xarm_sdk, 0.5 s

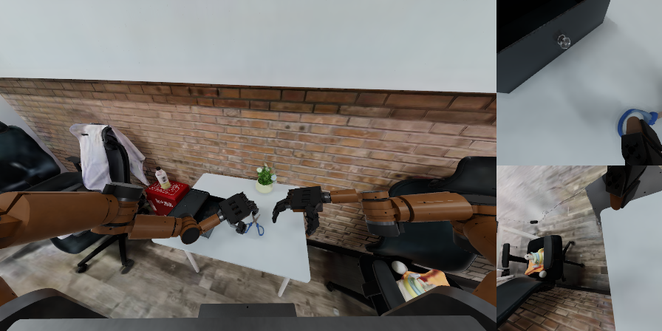R 458 -236 155, -39 -19 -90, -80 -42 43, 131, tips -94 -51 164, -165 -191 132, -143 -215 126, -37 -90 44, -19 -109 35. L 570 6 41, 12 -7 -99, 94 -32 14, 76, tips -95 70 152, -122 149 154, -97 167 151, -37 90 43, -18 109 35. Base. Camera 91 0 743, 82 -1 -57, -1 -100 0
right.set_servo_cartesian([457.6, -236.3, 154.6, 154.4, 1.0, -62.6])
right.set_gripper_position(745)
right.move_thumb(-94.0, -51.5, 164.4)
right.move_index(-165.5, -191.2, 132.4)
right.move_middle(-143.3, -215.1, 126.5)
right.move_ring(-36.7, -90.0, 43.8)
right.move_little(-19.0, -109.0, 34.5)
left.set_servo_cartesian([569.8, 5.8, 40.6, 172.2, 1.8, 70.7])
left.set_gripper_position(428)
left.move_thumb(-95.5, 69.9, 152.4)
left.move_index(-122.0, 148.7, 154.3)
left.move_middle(-97.1, 166.9, 151.2)
left.move_ring(-36.8, 90.3, 42.6)
left.move_little(-18.5, 109.1, 34.9)
base.move(0.0, 0.0, 0.0)

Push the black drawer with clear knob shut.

right.set_servo_cartesian([457.6, -236.3, 154.5, 154.4, 0.9, -62.6])
right.set_gripper_position(742)
right.move_thumb(-93.7, -51.8, 164.3)
right.move_index(-165.0, -190.7, 132.8)
right.move_middle(-143.6, -215.3, 126.0)
right.move_ring(-36.9, -90.2, 43.4)
right.move_little(-19.2, -109.3, 34.2)
left.set_servo_cartesian([554.9, 31.0, 46.1, 173.9, 0.1, 74.7])
left.set_gripper_position(422)
left.move_thumb(-95.4, 70.1, 152.3)
left.move_index(-122.1, 148.8, 154.3)
left.move_middle(-97.3, 167.0, 151.1)
left.move_ring(-36.7, 90.3, 42.9)
